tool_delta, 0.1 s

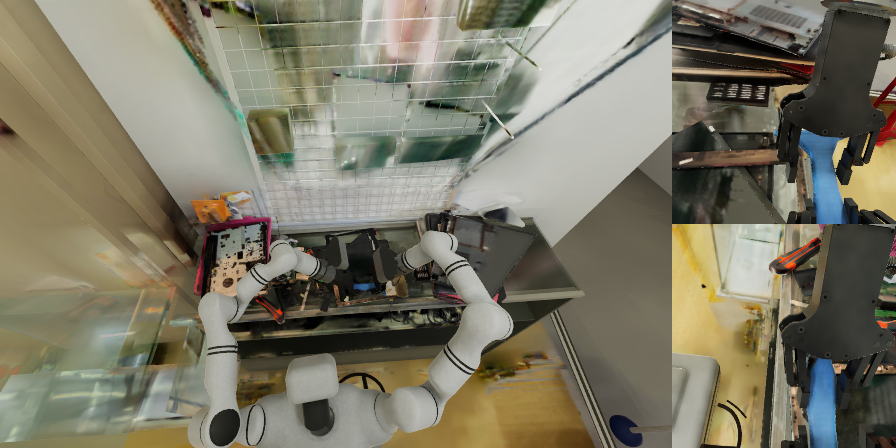R 93 868 431, -49 87 9, -13 -17 98, 48. L 52 872 421, 64 76 7, 12 0 -99, 32. Camera 1022, -2 78 63, 100 3 0

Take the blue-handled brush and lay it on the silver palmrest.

R497495490501502505501 L501499500500500500468
